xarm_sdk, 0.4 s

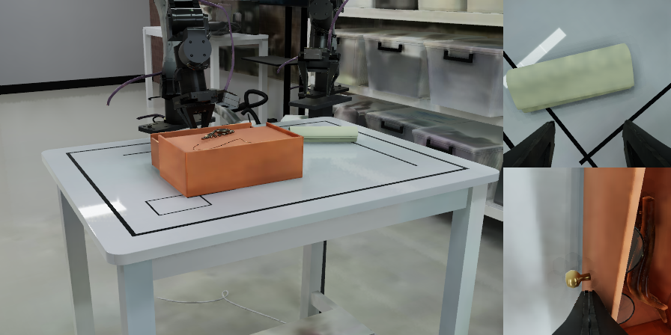R 168 -393 56, 26 -7 -96, 91 -31 27, 0. L 229 -53 116, 26 -44 -86, -86 -51 1, 49. Camera 1053 -1210 357, -64 71 -30, 74 67 0
right.set_servo_cartesian([168.1, -393.1, 55.8, 164.3, -0.9, 71.7])
right.set_gripper_position(0)
left.set_servo_cartesian([228.5, -52.7, 115.8, 179.6, -30.4, -58.9])
left.set_gripper_position(468)

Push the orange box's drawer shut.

right.set_servo_cartesian([222.2, -416.7, 60.2, 159.2, 0.0, 71.0])
left.set_servo_cartesian([228.7, -52.9, 116.0, 179.6, -30.5, -58.9])
left.set_gripper_position(475)
